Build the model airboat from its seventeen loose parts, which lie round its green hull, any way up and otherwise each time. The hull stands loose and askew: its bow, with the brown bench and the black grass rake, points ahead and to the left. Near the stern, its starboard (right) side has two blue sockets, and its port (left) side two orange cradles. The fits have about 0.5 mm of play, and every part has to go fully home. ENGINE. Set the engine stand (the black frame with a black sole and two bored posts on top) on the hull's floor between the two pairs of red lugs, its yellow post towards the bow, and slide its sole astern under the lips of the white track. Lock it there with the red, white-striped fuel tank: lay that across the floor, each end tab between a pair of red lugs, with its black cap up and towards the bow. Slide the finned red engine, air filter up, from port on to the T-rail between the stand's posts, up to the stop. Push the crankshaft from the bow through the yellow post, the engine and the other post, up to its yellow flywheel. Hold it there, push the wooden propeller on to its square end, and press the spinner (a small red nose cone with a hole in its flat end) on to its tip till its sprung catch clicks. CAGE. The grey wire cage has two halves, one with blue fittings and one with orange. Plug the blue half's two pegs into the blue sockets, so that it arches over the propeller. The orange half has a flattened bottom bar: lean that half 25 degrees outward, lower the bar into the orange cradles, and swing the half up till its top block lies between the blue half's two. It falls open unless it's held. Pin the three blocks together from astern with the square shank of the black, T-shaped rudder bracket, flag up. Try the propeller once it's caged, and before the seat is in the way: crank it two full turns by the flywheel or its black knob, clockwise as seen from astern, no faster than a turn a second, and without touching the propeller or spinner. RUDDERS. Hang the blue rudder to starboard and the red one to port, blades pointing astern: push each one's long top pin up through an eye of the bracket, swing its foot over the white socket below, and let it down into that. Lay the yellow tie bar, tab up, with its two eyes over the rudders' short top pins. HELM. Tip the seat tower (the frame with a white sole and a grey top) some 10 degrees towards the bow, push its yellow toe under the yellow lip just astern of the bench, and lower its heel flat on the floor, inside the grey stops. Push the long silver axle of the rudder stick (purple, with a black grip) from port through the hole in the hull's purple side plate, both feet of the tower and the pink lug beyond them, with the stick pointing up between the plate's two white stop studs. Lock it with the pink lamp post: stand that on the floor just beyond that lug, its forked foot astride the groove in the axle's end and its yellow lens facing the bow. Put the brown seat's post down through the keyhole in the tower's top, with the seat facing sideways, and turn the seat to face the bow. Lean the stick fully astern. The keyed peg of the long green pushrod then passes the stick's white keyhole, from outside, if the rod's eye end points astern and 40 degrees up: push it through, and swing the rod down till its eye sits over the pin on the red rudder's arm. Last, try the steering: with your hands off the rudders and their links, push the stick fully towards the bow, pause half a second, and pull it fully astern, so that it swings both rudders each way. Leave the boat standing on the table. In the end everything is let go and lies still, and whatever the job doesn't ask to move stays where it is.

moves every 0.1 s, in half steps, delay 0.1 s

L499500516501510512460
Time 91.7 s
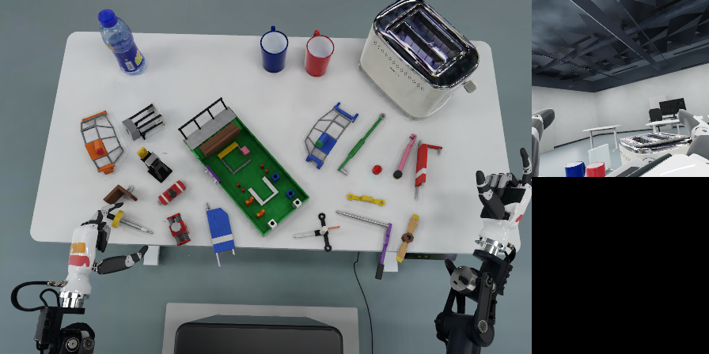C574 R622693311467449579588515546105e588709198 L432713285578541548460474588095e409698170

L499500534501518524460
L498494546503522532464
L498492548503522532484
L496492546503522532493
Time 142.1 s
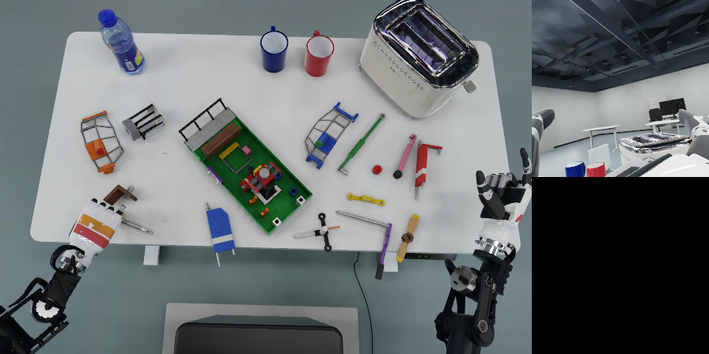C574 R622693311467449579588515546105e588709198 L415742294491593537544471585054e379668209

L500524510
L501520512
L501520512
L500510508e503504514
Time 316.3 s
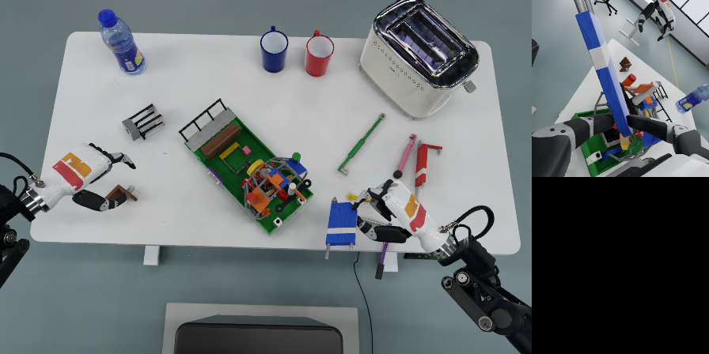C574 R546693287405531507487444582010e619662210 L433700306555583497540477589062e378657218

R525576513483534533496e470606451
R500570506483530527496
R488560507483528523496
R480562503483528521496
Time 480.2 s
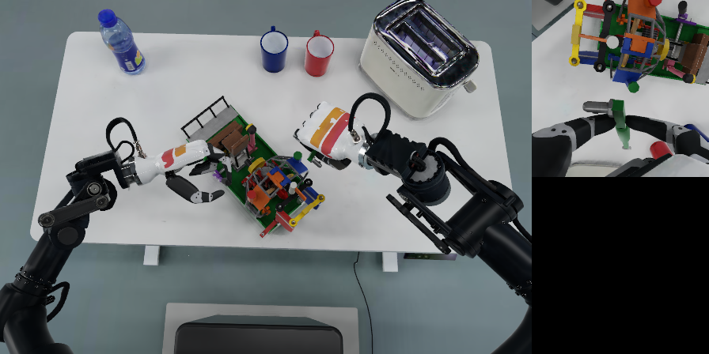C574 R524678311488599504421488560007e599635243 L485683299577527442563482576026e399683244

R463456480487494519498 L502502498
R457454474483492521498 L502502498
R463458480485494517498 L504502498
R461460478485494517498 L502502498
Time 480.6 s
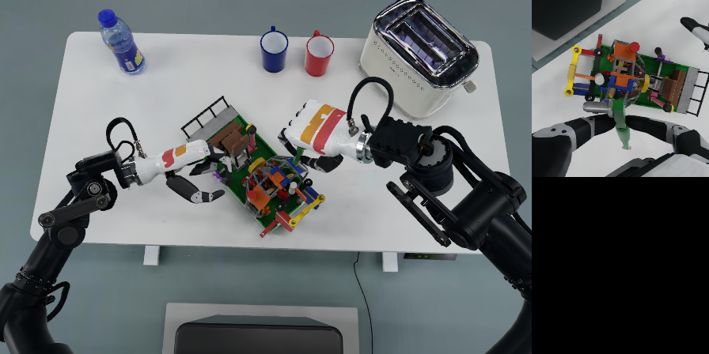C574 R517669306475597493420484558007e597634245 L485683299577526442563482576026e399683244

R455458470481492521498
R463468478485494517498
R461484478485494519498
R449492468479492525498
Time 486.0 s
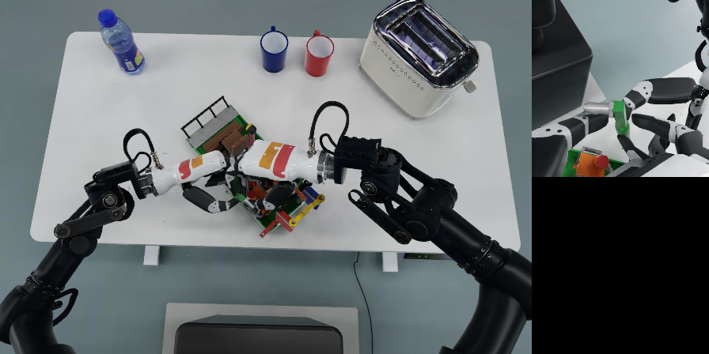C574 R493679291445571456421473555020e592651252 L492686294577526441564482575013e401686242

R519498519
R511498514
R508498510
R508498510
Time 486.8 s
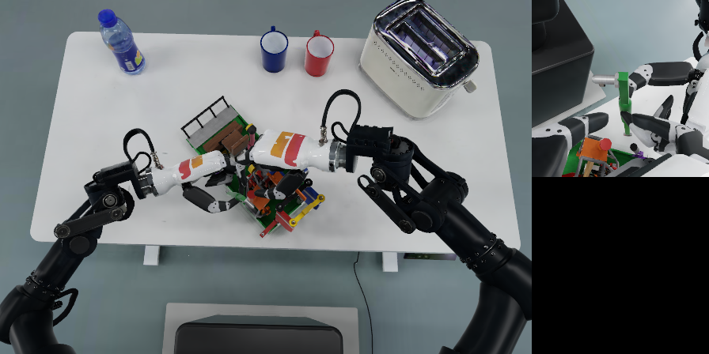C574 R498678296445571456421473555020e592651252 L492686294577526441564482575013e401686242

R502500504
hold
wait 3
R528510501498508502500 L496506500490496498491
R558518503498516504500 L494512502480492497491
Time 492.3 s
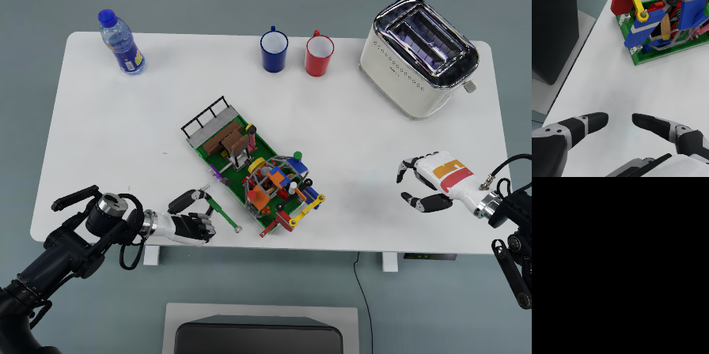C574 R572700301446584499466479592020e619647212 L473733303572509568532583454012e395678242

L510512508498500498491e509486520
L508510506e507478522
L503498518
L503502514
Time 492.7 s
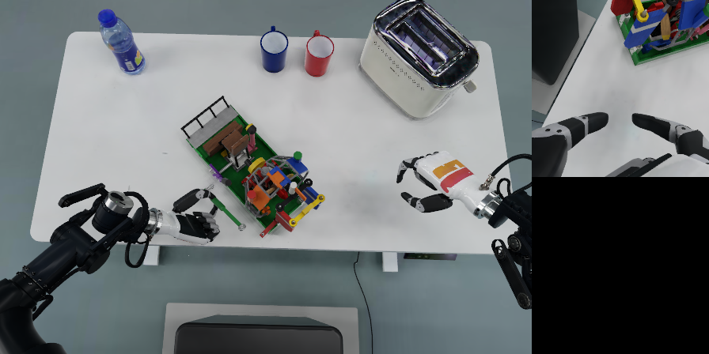C574 R572700301446584499466479592021e619647212 L475736304572509568533582454012e397677245

L506508506
L506508502498500500491e507482516
L504504502e505480514
L499488512
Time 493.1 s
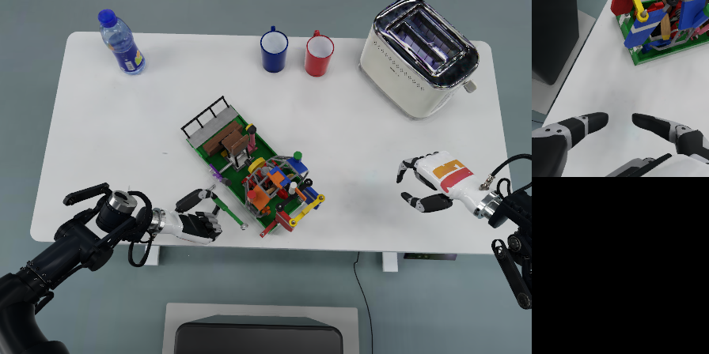C574 R572700301446584499466479592021e619647212 L476738304573511568533582452012e398676247

L496494506
L496500502
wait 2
L500498504
L502496506
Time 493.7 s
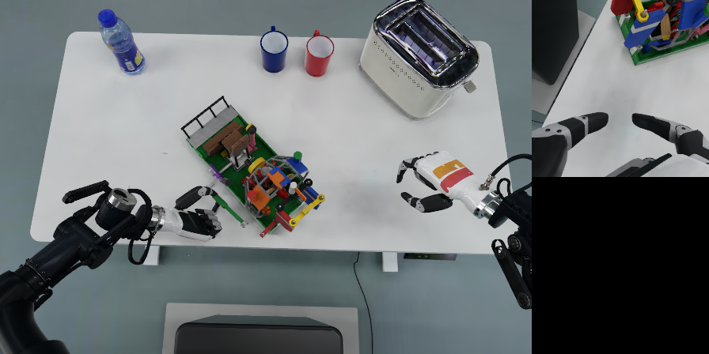C574 R572700301446584499466479592021e619647212 L476737305572510568533582453012e398674248

L506496508
L508498506e511476520
L510498504e511472522
L509488516
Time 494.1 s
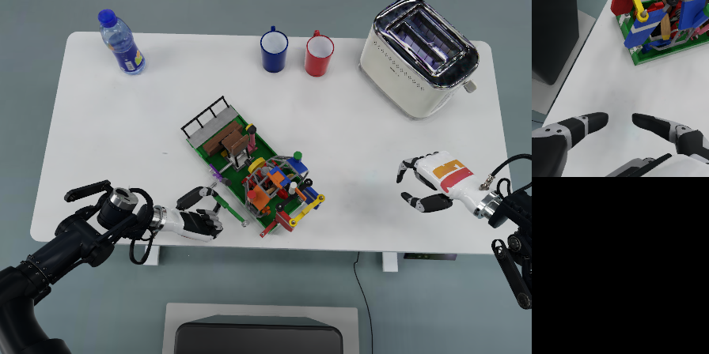C574 R572700301446584499466479592021e619647212 L477738305572511568533581452012e399673249

L509492512
L508502506
L510502506e515482517
L510502506e515478519
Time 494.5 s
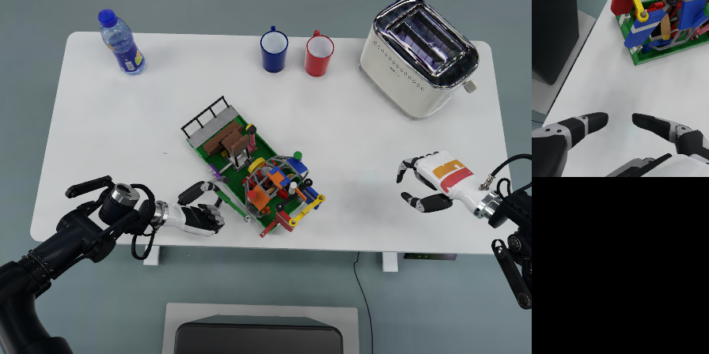C574 R572700301446584499466479592021e619647212 L478737307572510569534581453013e401671251

L500500500500500500491
L500500500
hold
hold
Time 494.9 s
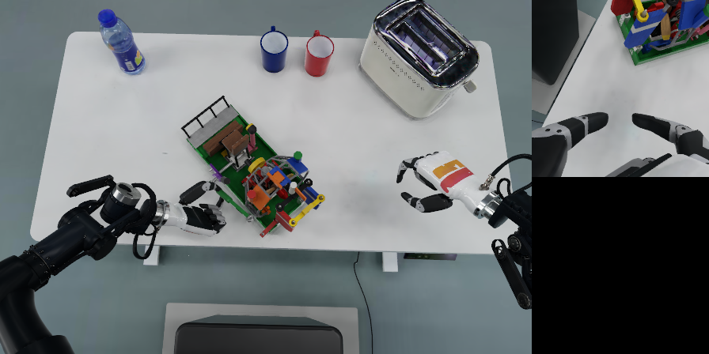C574 R572700301446584499466479592021e619647212 L478736308572510569534581453013e402669253

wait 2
L500502498498504500491
L500502496496506498491
L500500500
L502502500498504498491
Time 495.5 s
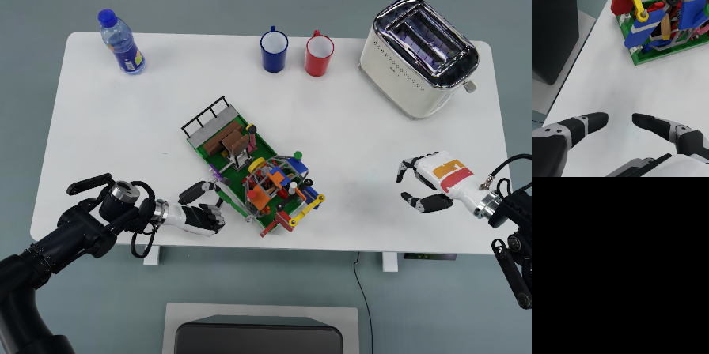C574 R572700301446584499466479592021e619647212 L478737307573510567534580451012e402668254

L506502502e513486513
L500500500500500500491
L500500500500500500491
hold
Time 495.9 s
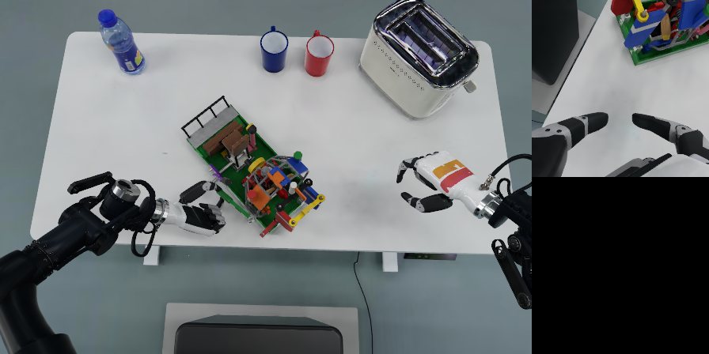C574 R572700301446584499466479592021e619647212 L478737307574510567534580450012e403667255

hold
hold
hold
hold
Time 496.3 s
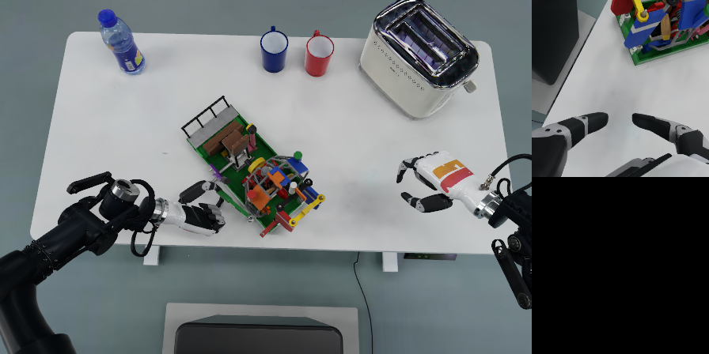C574 R572700301446584499466479592021e619647212 L478737308574510567534579450012e403667255

hold
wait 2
L500500498498502500491
L498498498498504498491
L498498500498504498491
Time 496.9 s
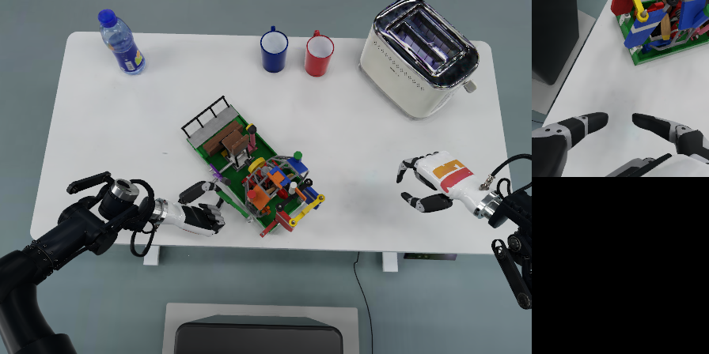C574 R572700301446584499466479592021e619647212 L478737307575510566534579449012e404667255

L500498502498504498491
L504498504
L506498504e513484513
L500500500
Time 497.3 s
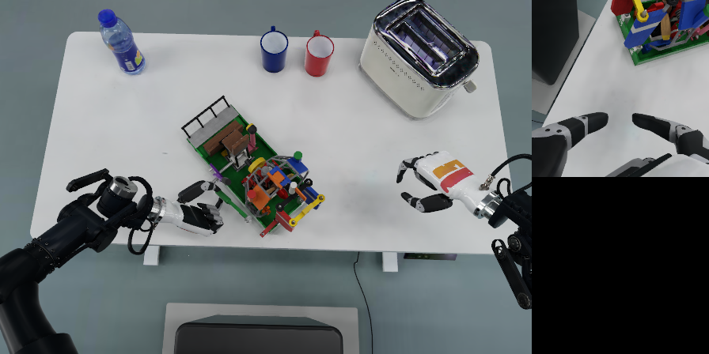C574 R572700301446584499466479592021e619647212 L478737307576510565535577447012e404666256

L500500500500500500491
hold
hold
L500500498502498500491
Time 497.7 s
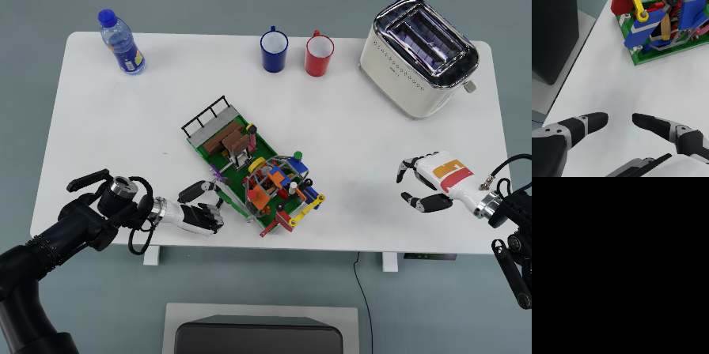C574 R572700301446584499466479592021e619647212 L478737307576510564535577447012e405665256

L500500498502496498491
L500500496502496496491
L498500494504496498491
hold
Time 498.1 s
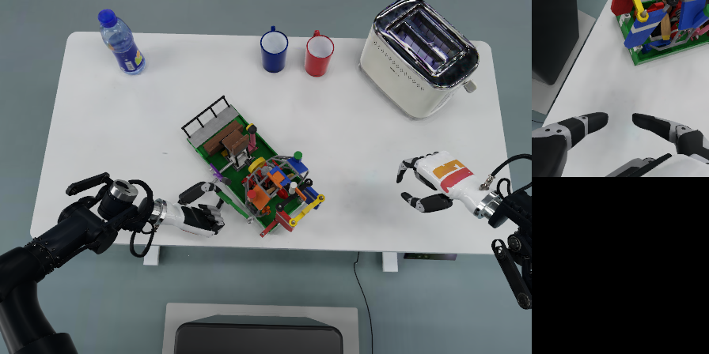C574 R572700301446584499466479592021e619647212 L478738306574509566536578449012e404665256

L500496500
L500494504
L502494504
L500496502
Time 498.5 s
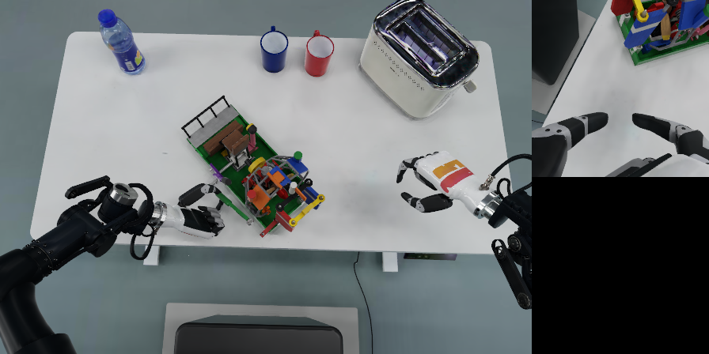C574 R572700301446584499466479592021e619647212 L478738306574508567537578450012e403666255

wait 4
L502498502
hold
L502498502
L504498504
L504498506
L506498504
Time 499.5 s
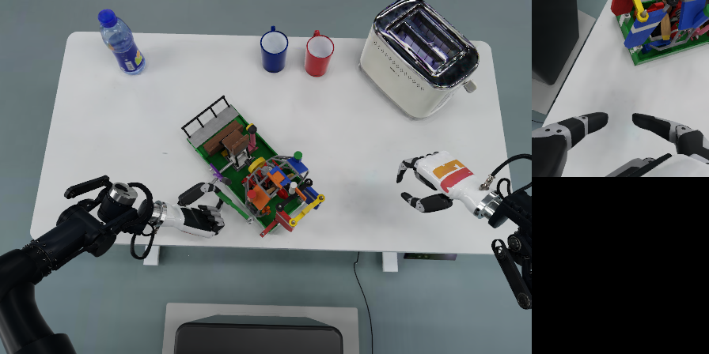C574 R572700301446584499466479592021e619647212 L478737307574508567537579450012e404666255

L508498504
L508500504
L508500504
L508500506
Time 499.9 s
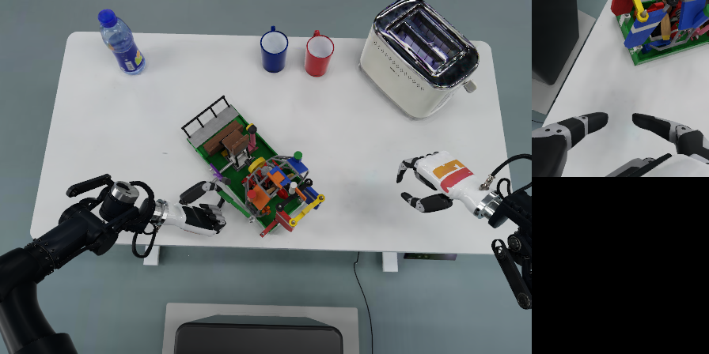C574 R572700301446584499466479592021e619647212 L479737308574507567537578450012e404666256

L508500506
L500500500
L500500500
hold
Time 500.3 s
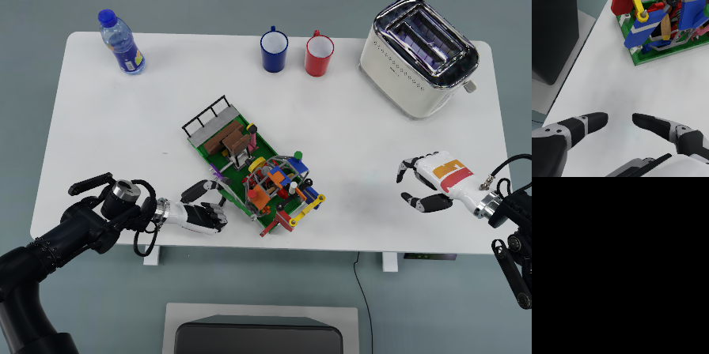C574 R572700301446584499466479592021e619647212 L479737308574507567537578450012e405666256

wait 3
L500500500500500498491
L500498500498500496491
hold
L500500500498500496491
L500500502
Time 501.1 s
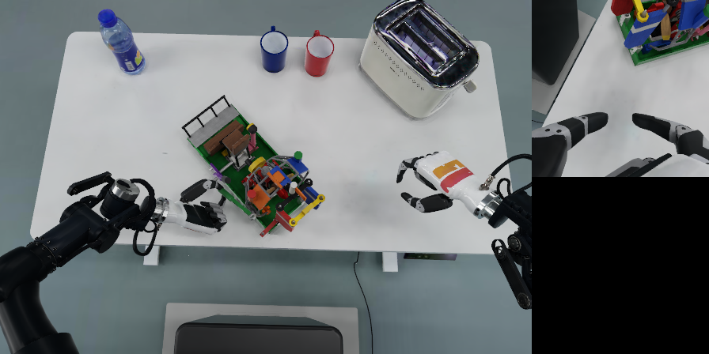C574 R572700301446584499466479592021e619647212 L479736309574507567538578450012e405666256

L502500502
L504500502
L504500502
L504500504
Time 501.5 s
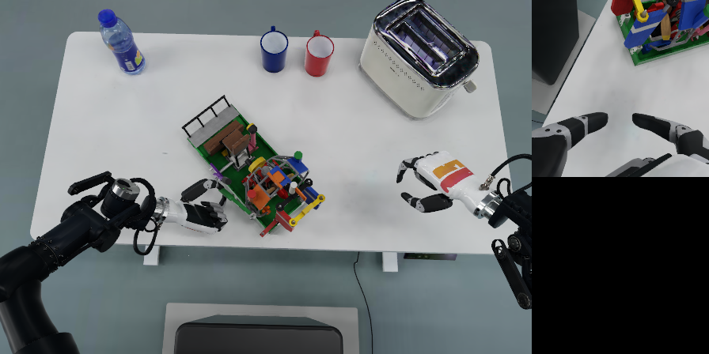C574 R572700301446584499466479592021e619647212 L480737309574506567539577450012e406667256

L506498506
L506498506
L506500504
L506500504
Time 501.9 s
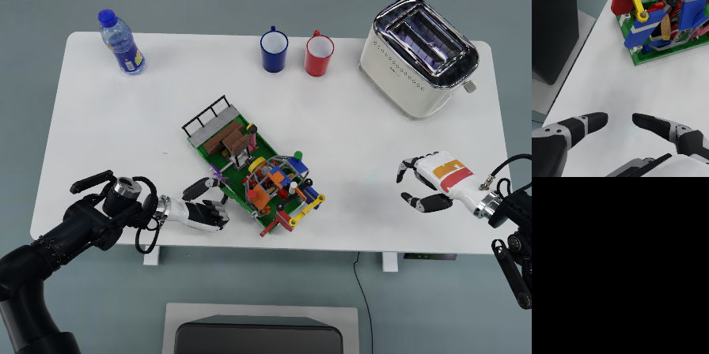C574 R572700301446584499466479592021e619647212 L481737310574506567539577450012e407667257

L506500504
L500500500
L500500500
hold
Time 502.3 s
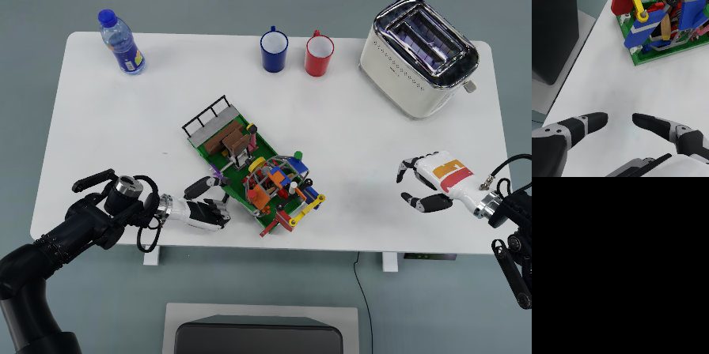C574 R572700301446584499466479592021e619647212 L481737310574506567539577450012e407667257

hold
L500502498508506510491
L500506494517512517491
L498506496521510521491
L498506500521506523491
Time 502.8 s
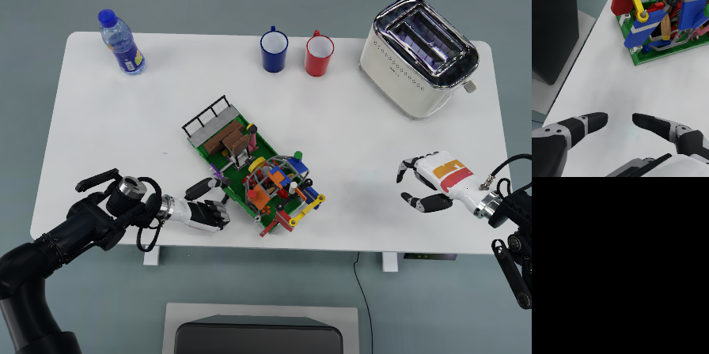C574 R572700301446584499466479592021e619647212 L481738309577508563529585455012e407665258

L496506502521502523491
L496506504523500523491
L496508502523500521491
L498510500521500517491
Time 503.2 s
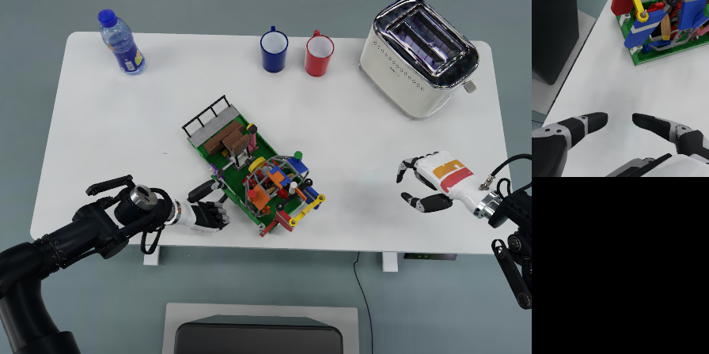C574 R572700301446584499466479592021e619647212 L481740310576510564513594470012e407663258

L498506500513500511491
L498508498513502511491
L498510498519502515491
L502508498515502511491
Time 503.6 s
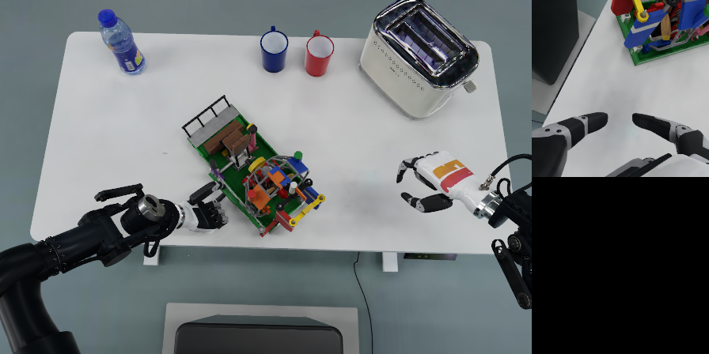C574 R572700301446584499466479592021e619647212 L480742311575510565504598480012e407663258

L504504496504502504491
hold
hold
hold
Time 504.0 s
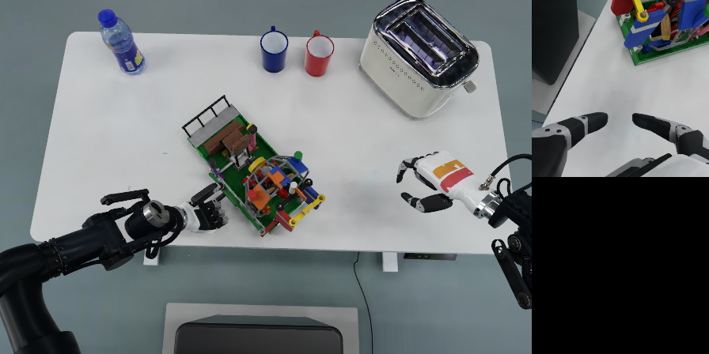C574 R572700301446584499466479592021e619647212 L480742311575510565501599484012e407664258

hold
L502502498500500502491
L504502496502500504491
L504504498
L502504498504500504491
L498504500506500506491
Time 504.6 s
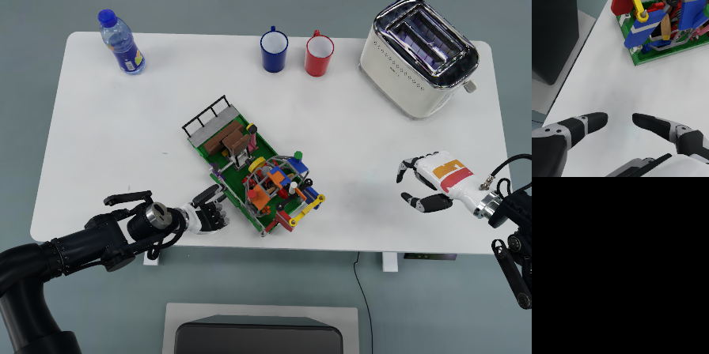C574 R572700301446584499466479592021e619647212 L480743311575510566499599486012e408664259

L500506498504500506491
L500506500504500506491e510492508
L500506500506500506491e510492508
L500500500500500500491
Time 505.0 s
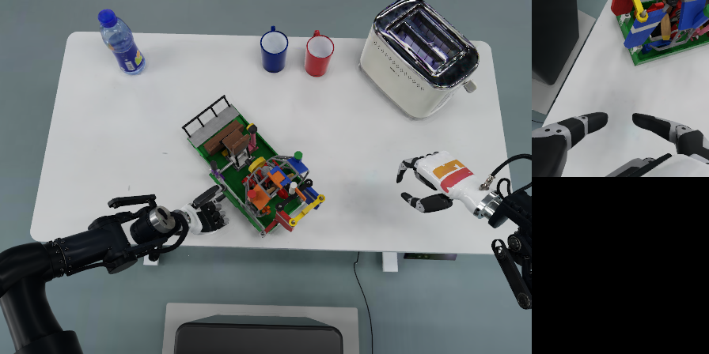C574 R572700301446584499466479592021e619647212 L480744311574510566494599491012e409663259

L500500500500500500491
L496500504
L496500502
hold
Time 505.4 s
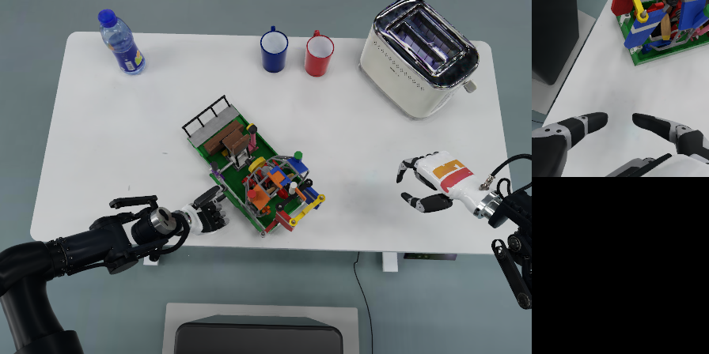C574 R572700301446584499466479592021e619647212 L480744310575510566495599490012e409663259

hold
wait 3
L500502502502500504491
L500502502504500506491
L506502496
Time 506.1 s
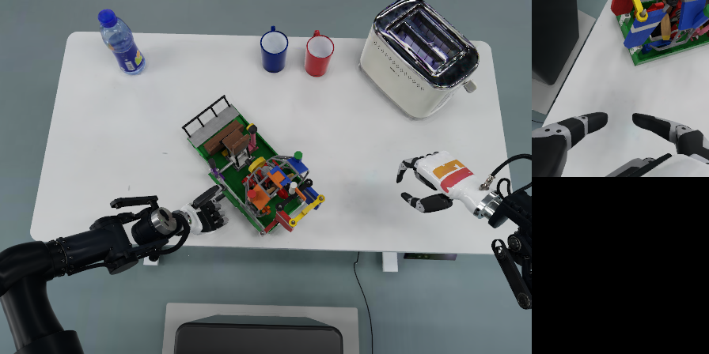C574 R572700301446584499466479592021e619647212 L480744311574511566492599492012e410663260

L510502492500500504491
L508502494
L508502494498500500491
L508504494
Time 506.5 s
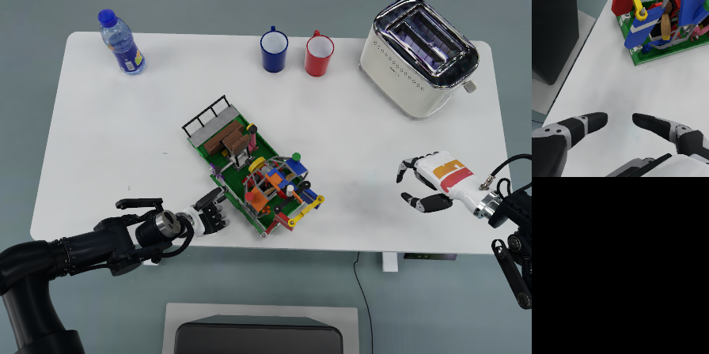C574 R572700301446584499466479592021e619647212 L481745310574512566491599491012e411663260

L508504494e510492508
L504502496e510492506
hold
hold
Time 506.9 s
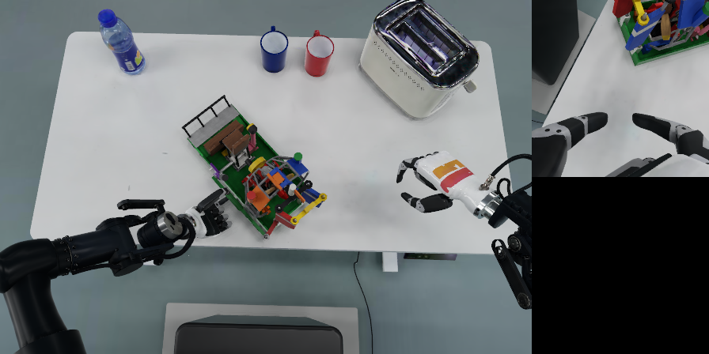C574 R572700301446584499466479592021e619647212 L482745309574512566492599491012e411662261

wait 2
L500502500500498500523
L500502500500498500523
L502500498500500500515
L502500498
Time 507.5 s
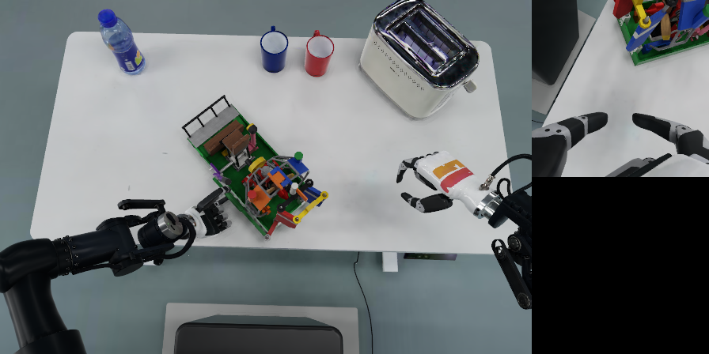C574 R572700301446584499466479592022e619647212 L482745309573512567491599491025e412662261

hold
hold
hold
R470502495504510508476 L490498490
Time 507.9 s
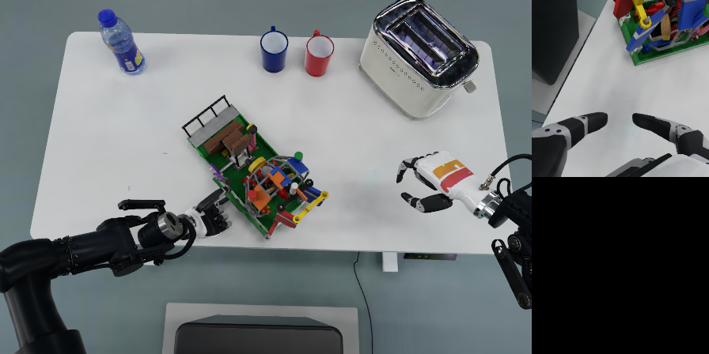C574 R572700301446584499466479592022e619647212 L482745309573512567491599491026e411662260

R440504493509520518476 L479496481
R447508486505514514500 L477498485
R449508486505514514500 L473498487502502502500
R440506491509522520500 L469494481504504504500
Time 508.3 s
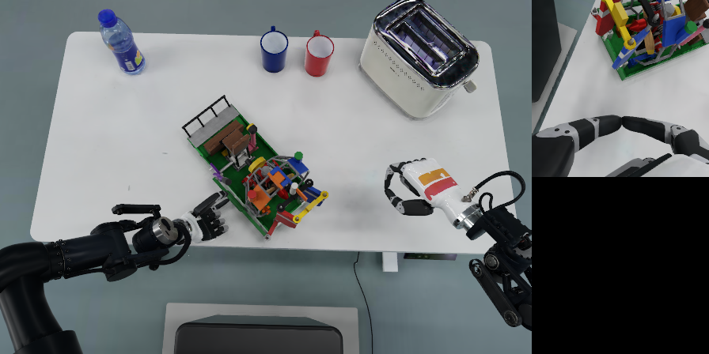C574 R563700301439578513481470594000e620648210 L479744305574512566491599492026e408661259

R447510486505514516500 L473494487
R445510486505514516500 L476486497510508508500
R438506493509522518500 L474478503521518515500
R443508484505514516500 L480482505517514511500
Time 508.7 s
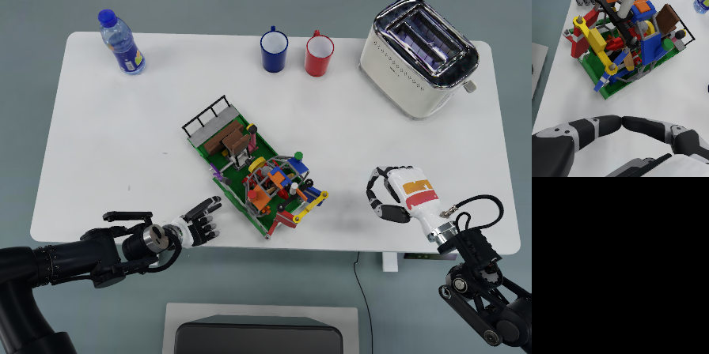C574 R552701300433569527500463593000e619652212 L474743303579512561485599500026e405658257

R443506486505514516500 L482480507517514511500
R436506491509522520500 L478478503521518515500
R441508487505512516500e487574519 L482480505514512509500
R441508487503512518500e479590515 L482482505514514509500
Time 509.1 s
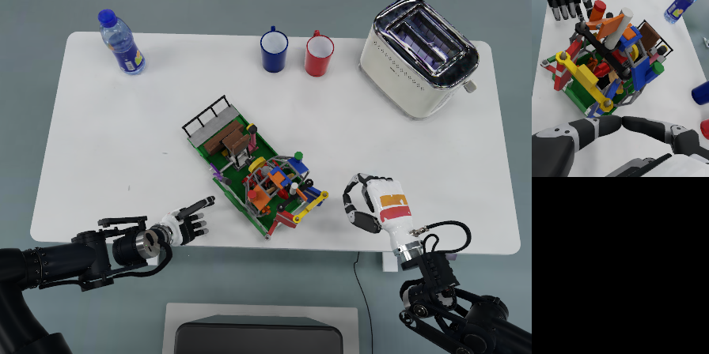C574 R542702298430561538513459590000e617661217 L471740303583512554478597512026e403655256

R438506491507524522500 L478480505521520515500
R441508487505514518500 L482482505517512511500
R441506489505514520500 L482480507517512511500
R436504493509522520500e312750332 L478480503519518515500
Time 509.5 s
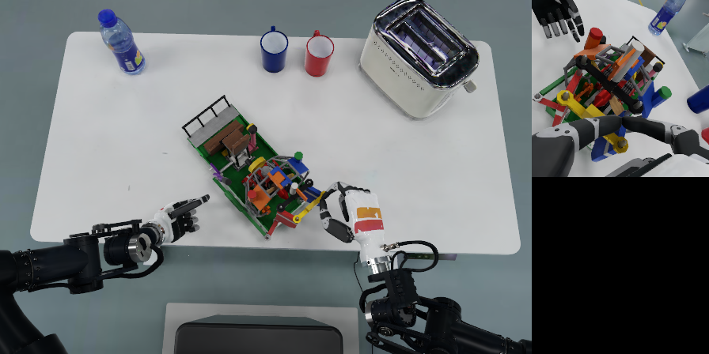C574 R530702296428551547525456586000e609682217 L468737304588514546472593525026e402651255

R468518495501530522500e321698346 L482480505514512509500
R504526500493526516500e373602393 L482478505517514511500
R506516500492510508500 L476478503523522517500
R502500500 L472472507527522517500
